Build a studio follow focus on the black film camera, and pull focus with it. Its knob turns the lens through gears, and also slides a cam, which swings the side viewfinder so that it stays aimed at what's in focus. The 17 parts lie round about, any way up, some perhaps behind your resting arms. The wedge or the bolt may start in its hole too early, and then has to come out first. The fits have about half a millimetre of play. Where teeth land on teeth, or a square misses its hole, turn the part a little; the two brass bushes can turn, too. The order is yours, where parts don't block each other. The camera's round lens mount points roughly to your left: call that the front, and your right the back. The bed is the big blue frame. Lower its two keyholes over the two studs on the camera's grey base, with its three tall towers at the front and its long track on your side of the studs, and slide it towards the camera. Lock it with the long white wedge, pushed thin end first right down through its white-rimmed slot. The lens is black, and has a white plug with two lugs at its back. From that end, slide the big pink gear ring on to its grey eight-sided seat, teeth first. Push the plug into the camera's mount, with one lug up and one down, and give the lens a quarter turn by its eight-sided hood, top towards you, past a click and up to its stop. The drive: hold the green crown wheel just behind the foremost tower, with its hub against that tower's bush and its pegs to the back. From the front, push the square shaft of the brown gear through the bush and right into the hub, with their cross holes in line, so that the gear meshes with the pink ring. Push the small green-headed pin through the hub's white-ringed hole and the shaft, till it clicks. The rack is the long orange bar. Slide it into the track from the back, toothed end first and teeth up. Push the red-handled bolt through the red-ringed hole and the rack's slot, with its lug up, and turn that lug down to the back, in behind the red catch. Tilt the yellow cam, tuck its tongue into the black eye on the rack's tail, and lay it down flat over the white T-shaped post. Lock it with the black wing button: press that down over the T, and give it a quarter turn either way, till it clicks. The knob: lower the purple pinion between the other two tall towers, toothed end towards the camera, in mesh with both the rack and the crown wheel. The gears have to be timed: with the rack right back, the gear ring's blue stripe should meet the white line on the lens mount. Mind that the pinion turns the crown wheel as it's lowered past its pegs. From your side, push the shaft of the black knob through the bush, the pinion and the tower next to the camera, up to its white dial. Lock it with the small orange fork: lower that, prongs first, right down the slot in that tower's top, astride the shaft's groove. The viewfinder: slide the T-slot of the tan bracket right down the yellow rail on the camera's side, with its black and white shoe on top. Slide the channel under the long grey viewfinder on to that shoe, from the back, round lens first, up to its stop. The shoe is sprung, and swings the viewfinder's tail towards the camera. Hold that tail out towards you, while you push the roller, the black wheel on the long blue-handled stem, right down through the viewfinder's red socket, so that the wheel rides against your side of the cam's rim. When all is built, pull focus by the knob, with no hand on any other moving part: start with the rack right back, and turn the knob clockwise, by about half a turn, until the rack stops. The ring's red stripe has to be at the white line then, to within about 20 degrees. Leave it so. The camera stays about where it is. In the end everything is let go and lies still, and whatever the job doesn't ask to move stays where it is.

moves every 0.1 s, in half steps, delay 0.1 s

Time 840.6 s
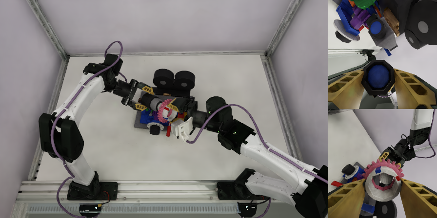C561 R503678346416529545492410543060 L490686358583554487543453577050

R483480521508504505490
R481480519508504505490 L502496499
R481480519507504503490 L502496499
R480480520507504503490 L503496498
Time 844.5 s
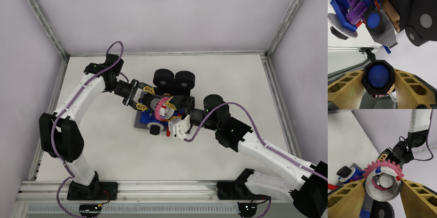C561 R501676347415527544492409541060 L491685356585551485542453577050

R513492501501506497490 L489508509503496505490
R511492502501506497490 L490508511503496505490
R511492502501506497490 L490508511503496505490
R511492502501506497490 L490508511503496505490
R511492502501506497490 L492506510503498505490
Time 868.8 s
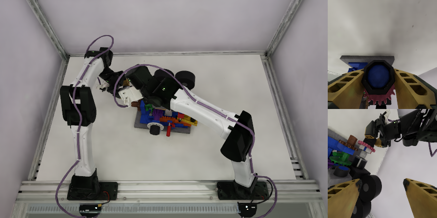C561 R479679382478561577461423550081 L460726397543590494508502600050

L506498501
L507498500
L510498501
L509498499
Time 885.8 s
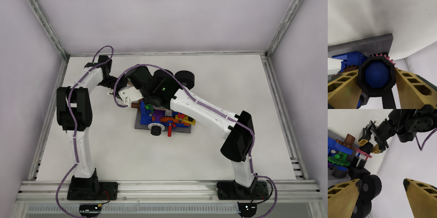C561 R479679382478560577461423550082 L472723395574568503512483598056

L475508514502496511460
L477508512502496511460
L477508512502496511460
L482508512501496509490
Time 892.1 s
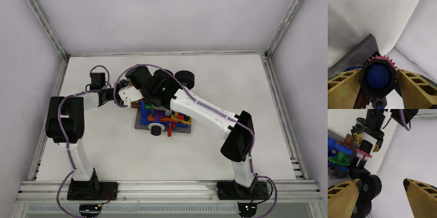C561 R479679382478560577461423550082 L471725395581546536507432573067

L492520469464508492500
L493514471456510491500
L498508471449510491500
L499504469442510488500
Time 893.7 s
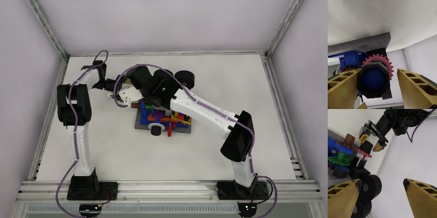C561 R479679382478560577461423550082 L469723397588548500510481598067

L498496482485500491500
L498496482485498491500
L498496482483498492500
L500498481484498494500
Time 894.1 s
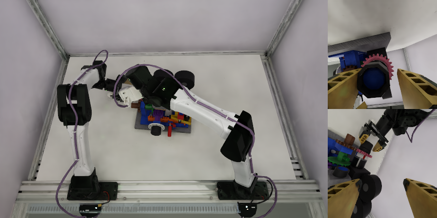C561 R479679382478560577461423550082 L469723397588547500510482598067

L501500483487500494500
L503502486491500497500
L501504490493500500500
L501502494
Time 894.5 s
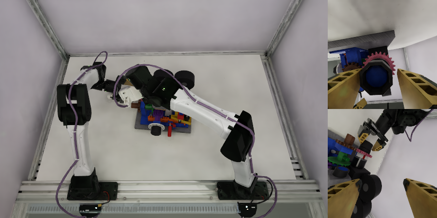C561 R479679382478560577461423550082 L469722395589545498509486599067

L499502496
hold
hold
hold
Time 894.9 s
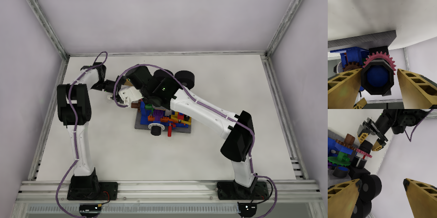C561 R479679382478560577461423550082 L469722395589545497509487599067

L499502496493500500500
L500500493487502499500
L501500494487502499500
L500498500493502500500
L501494502500500500460
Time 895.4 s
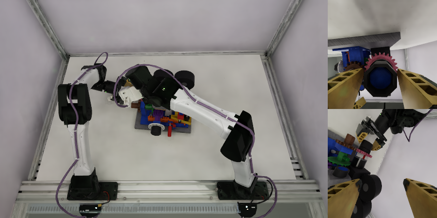C561 R479679382478560577461423550082 L469723394590544494510494599067

L501492504503500501460
L500494500500500500460
L500494500498500501460
L502494499498500501460
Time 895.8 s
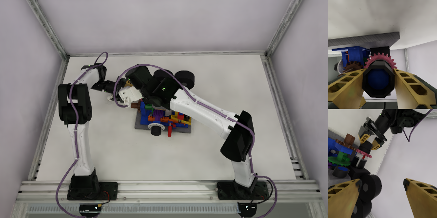C561 R479679382478560577461423550082 L469723394590544495510493599050

L500494500
L500494500
L500494500
L500496500
L500496500
L500496500
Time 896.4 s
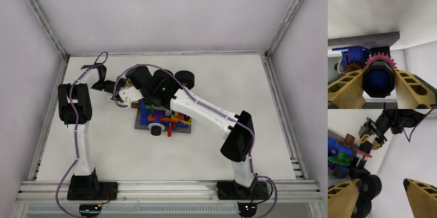C561 R479679382478560577461423550082 L469723394589544494510493599050

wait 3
L503498512517500496490
L507498522531502496490
L505500523533502495490
L506498524544502495490
L506494524559502495490
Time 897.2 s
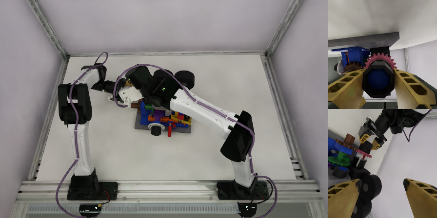C561 R479679382478560577461423550082 L469723394590543495509491599050

L505490523570502497490
L505490526578504495490
L506488524576504496490
L506486524578504495490
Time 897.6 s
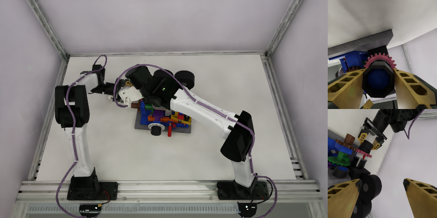C561 R479679382478560577461423550082 L469723394591541504508472596050

L506486524579504496490
L506482524579502496490
L505484518576502496490
L505484516574502497490
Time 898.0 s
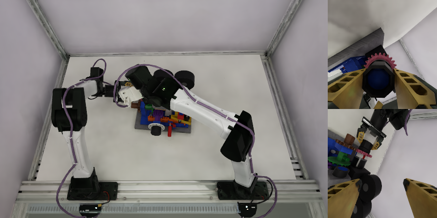C561 R479679382478560577461423550082 L469724394592537514507450586050

L505488511561504498490
L505492504545502499490
L504496499534502502490
L504498495529502500490
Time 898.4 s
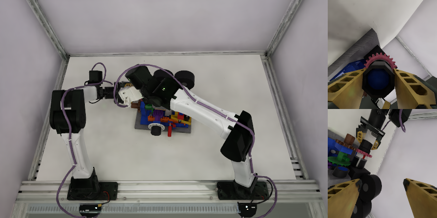C561 R479679382478560577461423550082 L469724394593532520506436576050

L504498495524502501490
L504498495521502503490
L506498494518502502490
L506498494517502504490
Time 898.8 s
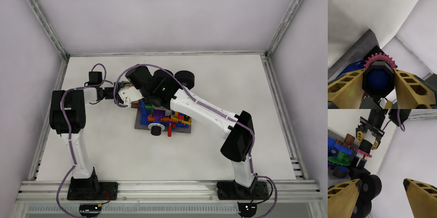C561 R479679382478560577461423550082 L469724394593531521506433574050

L504498495517502504490
L504498495517502504490
L502498496517502504490
L502500496516502502490
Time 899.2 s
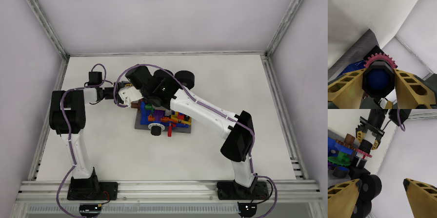C561 R479679382478560577461423550082 L469724394593531521506432573050

L502500496516502502490
L502500496516502502490
L502500496516502502490
L502500496516502502490
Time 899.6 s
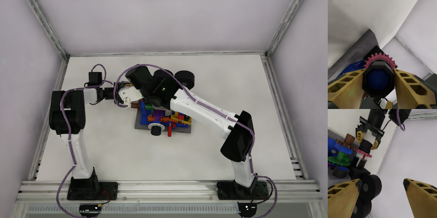C561 R479679382478560577461423550082 L469724394593531522505432573050

L502500496516504502490
L502500496516504502490
L502500496516504502490
L502500496516504502490
R509496499498498497500 L501500497507502500490
R519494500495496492500 L500502500500500500490
R529474508495496492500 L500502500500500500514
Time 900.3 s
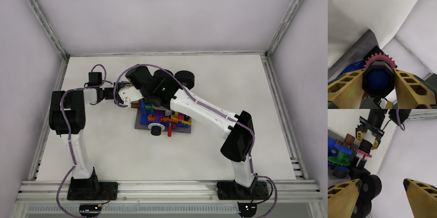C561 R479679382478561577461423550082 L469724394593531522505432573050

R537452517495496492500 L500500500502500499514
R542442525496496491500 L494502487500504500512
R544452524495496489500 L488500474500508500500
R540466522491496487500 L465492475501506502500
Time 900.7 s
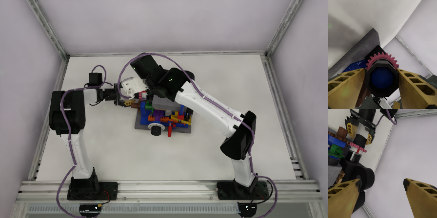C561 R484668386478559577462421549082 L469725393593531521506433574063

R535474520491496487500 L441486476499502503500
R523476521495496492500 L434474483502496511500
R516478518498498494500 L435468495509490521500
R510494508498498494500 L455452496517492534500
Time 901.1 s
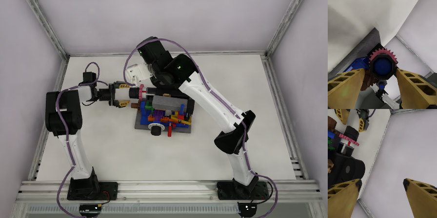C561 R488659391478558578464421549082 L462723391592533521507433574063

R506510501496496493500 L468434499526492543500
R505522497493496490500 L477414498536494548500
R503520498495496492500 L476404496541494552500
R504518499495498492500 L481434503533496540500
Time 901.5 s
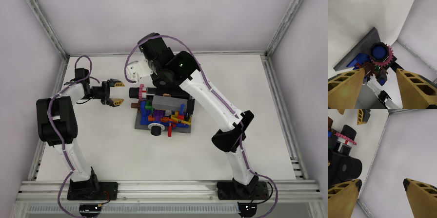C561 R488657392477558579464420548082 L458714387585545527516430569063

R504518499496498493500 L479442497531494540500
R503514501496498493500 L479446497529494541500
R503510501 L482446498530494538500
R500508500 L485446503533496536500
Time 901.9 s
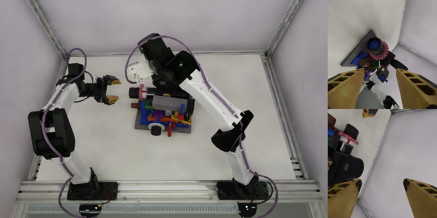C561 R489658391478559577462422549082 L455706384576556534526426563063

L487458509532496534500
L485464514532496534500
R500494500 L485462514535496535500
R500494500 L494476516537498543500
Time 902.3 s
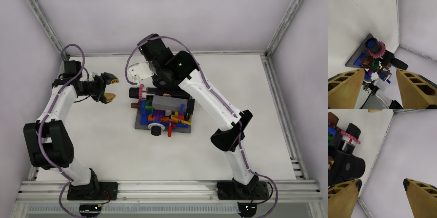C561 R489660391479561577460423550082 L453700383568561541534424555063

R500496500 L501490516540498550500
L500498519533500540500
L497498528537498543500
L492492536543496544500
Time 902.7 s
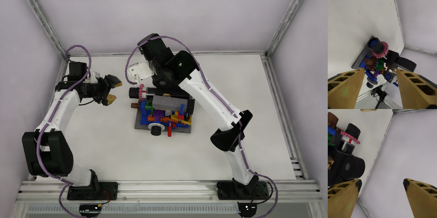C561 R489659391479560577460423550082 L454702380558568544548427549063

L497486535542498539500
L496478538547498543500
L492472543552496547500
L495470539555494552500
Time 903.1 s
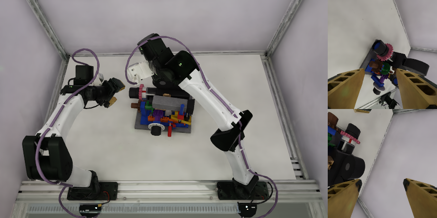C561 R489659391479560577460423550082 L455706379547573549561433542063

L493464538558494553500
L486458545552492540500
L482456550544490527500
L482454552536490515500
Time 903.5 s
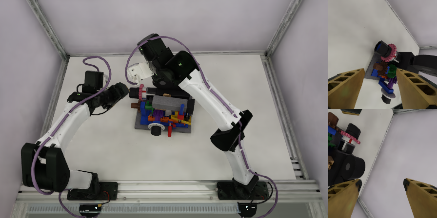C561 R489660391479561577460423550082 L456708378534575557575441532063

R498494501 L487456546533492510500
R498494501 L493458540529494508500
R500492500 L495458539528496506500
R500494500 L497460535527496504500
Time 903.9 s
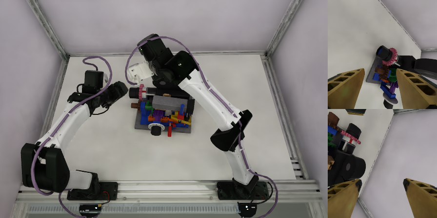C561 R489660391479561576460423550082 L454707380529573561576443531063

R500494500 L501464531523498502500
R500494500 L501470523517498501500
R500494500 L503482515511500498500
R500494500 L502490511506500498500
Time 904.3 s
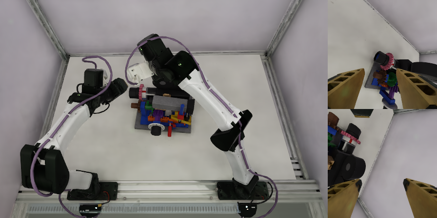C561 R489660391479561576460423550082 L453704384527568568577443527063

R500494500 L502494506
R500494500
R500494500
R500494500 L501498494508498512500
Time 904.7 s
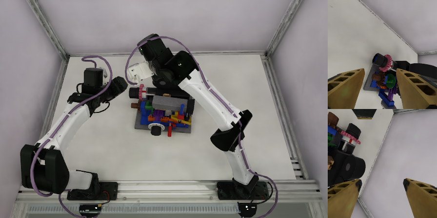C561 R489660391479561576460423550082 L453703385527567569577442526063

R500494500 L502494492519496526500
L501488487527494535500
L494482487532490541500
L483474492536484541500
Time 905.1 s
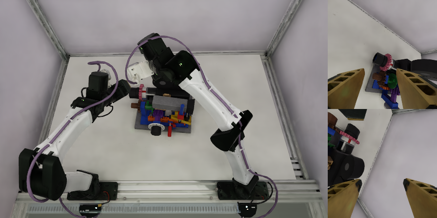C561 R489659391478560577461422549082 L455702383521563575583448520063

R500504500 L477470491537482543500
R500506500 L471466485539478542500
R500504500 L471462481539476542500
R500506500 L484468472538480540500
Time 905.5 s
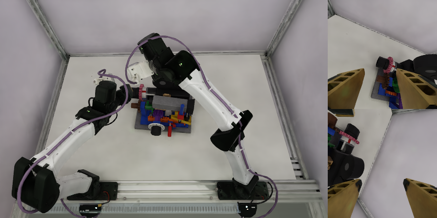C561 R489658391478560577461422549082 L455699380507551586591462515063

R500504500 L499476465534484538500
R500504500 L519496459526492536500
R500504500 L533508459519498533500
R500504500 L540516459516500532500
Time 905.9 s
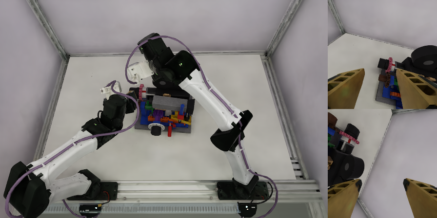C561 R489658391478560577461422549082 L458697374499538593597477511063

R500504500 L520510475510496522500
R500504500 L519514471510498522500
R500504500 L525520462511500524500
R500504500 L542532447510506530500
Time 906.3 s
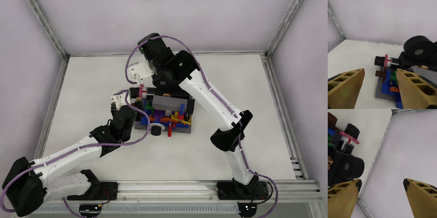C561 R489658391478560577461422549082 L465697368499531595599487505063

R500504500 L542532439512508533500
R500504500 L532530439513506532500
R500504500 L525530439515504531500
R500504500 L526524440517504522500
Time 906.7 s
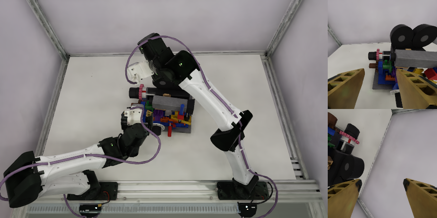C561 R489658391478560577461422549082 L474701357507525597600500493063

R500504500 L530520440519506514500
R500504500 L531516442519506507500
R500504500 L533534459514500500500
L536552474513494494500
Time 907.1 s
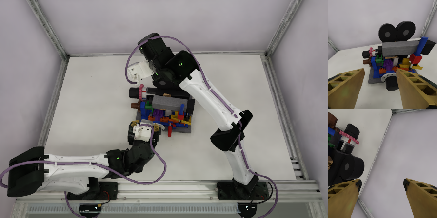C561 R489658391478560577461422549082 L482703346515517597598506484063

R500504500 L521548491508490495500
L514554496507490493500
L507548500508488490500
L506548501506488494500
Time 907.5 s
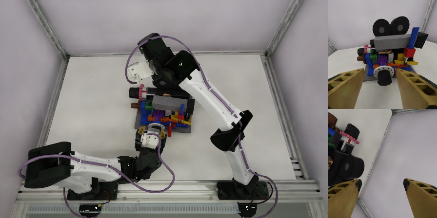C561 R489658391478560577461422549082 L487711344514513598599506485063

L501548497504490495500
L496538498505490492500
L495542496504492495500
L492540498502492499500
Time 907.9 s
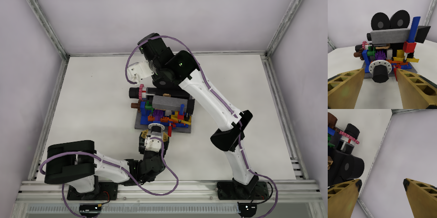C561 R489658391478560577461422549082 L489718344512511599599505487063

L492534498500492500500
L489530498499494503500
L489534498500494507500
L489536498501496509500
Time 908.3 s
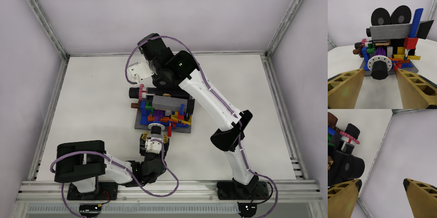C561 R489659391478560577461423549082 L489721344511510599599505488063

L488538496499496510500
L486536497499496510500
L488526496499496510500
L487524499499496510500
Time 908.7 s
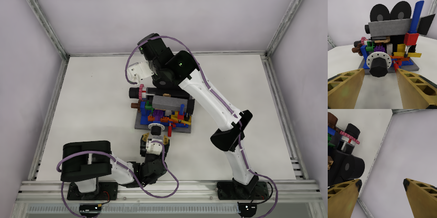C561 R489659391478560577461423550082 L489723343511511599599506488063

L487522499499496510500
L487522499498494508500
L486522500498494508500
L486522500499496510500
L489520498499496510500
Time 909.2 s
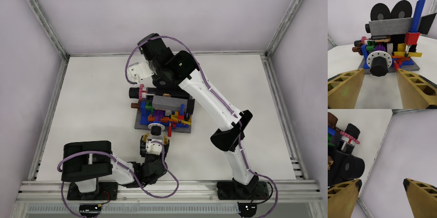C561 R489659391478560577461423550082 L489724343510511599599506489063

L492516498500498507500
L493510500
L496506501
L496502501
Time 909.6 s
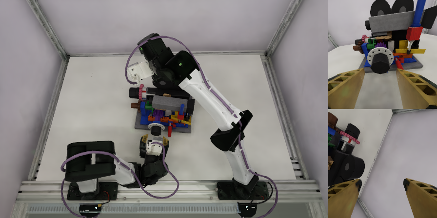C561 R489659391478560577461423550082 L488726343509511599599509490063

hold
hold
hold
hold
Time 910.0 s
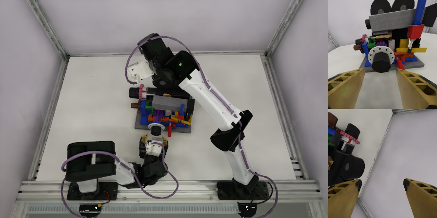C561 R489659391478560577461423550082 L487727343509511599599510490063

hold
L508492505503502512500
L512486507506506524500
L511488514509508539500
L512492518511508550500
L510498522509508551500
